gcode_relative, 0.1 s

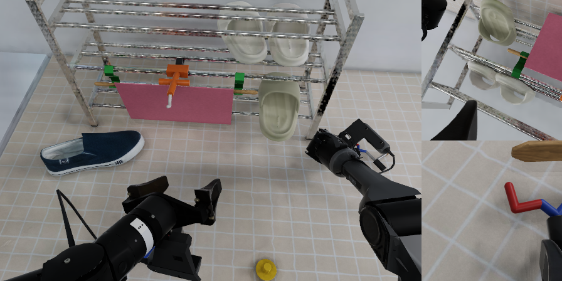R 514 -325 35, 41 -57 -71, -82 -57 -2, 15. L 254 69 284, 81 -39 -44, 21 89 -41, 99. Camera 10 11 764, 58 5 -81, 8 -100 0

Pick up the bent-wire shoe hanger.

T1 G91 G1 X-11.1 Y18.9 Z16.3 A4.9 B0.1 C1.7 S0.0
T2 G91 G1 X0.0 Y0.0 Z0.0 A0.0 B0.0 C0.0 S99.6
